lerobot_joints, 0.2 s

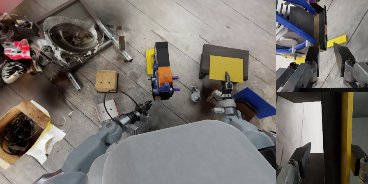R joints -70 50 -13 39 -22 4 65, 358 -556 110, 97 -25 -7, 7 -2 100, 50. L joints 68 -54 24 -99 44 0 10, 278 -78 159, 41 -75 -52, -70 12 -71, 22. Camera 102 32 1203, 24 -5 -97, -22 -98 0
{"right_j1.pos": -70.2, "right_j2.pos": 50.5, "right_j3.pos": -13.0, "right_j4.pos": 39.4, "right_j5.pos": -22.4, "right_j6.pos": 4.1, "right_j7.pos": 64.6, "right_grip.pos": 50, "left_j1.pos": 68.5, "left_j2.pos": -54.0, "left_j3.pos": 24.0, "left_j4.pos": -99.5, "left_j5.pos": 43.8, "left_j6.pos": -0.3, "left_j7.pos": 10.4, "left_grip.pos": 21}

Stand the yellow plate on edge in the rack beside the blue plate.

{"right_j1.pos": -71.5, "right_j2.pos": 50.4, "right_j3.pos": -13.0, "right_j4.pos": 40.5, "right_j5.pos": -22.1, "right_j6.pos": 3.4, "right_j7.pos": 64.6, "right_grip.pos": 49, "left_j1.pos": 68.5, "left_j2.pos": -54.0, "left_j3.pos": 24.0, "left_j4.pos": -99.5, "left_j5.pos": 43.8, "left_j6.pos": -0.3, "left_j7.pos": 10.4, "left_grip.pos": 22}
